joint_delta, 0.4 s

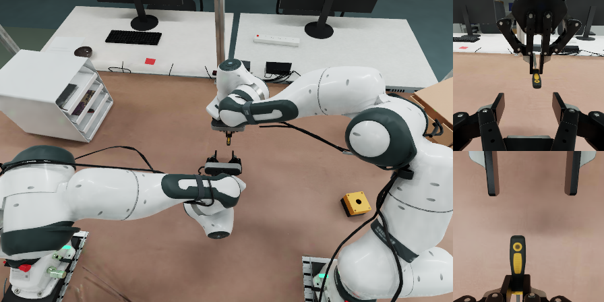R joints 5 35 41 -98 -27 124 -126, 505 -92 153, -1 0 -100, -4 100 0, 15. L joints -87 46 16 -97 83 115 -140, 408 -82 150, 97 5 -22, 6 -100 1, 65. Camera -112 -145 989, 53 6 -84, 10 -100 0

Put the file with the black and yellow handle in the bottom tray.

R500493499493499501504485 L526531504550513520520500
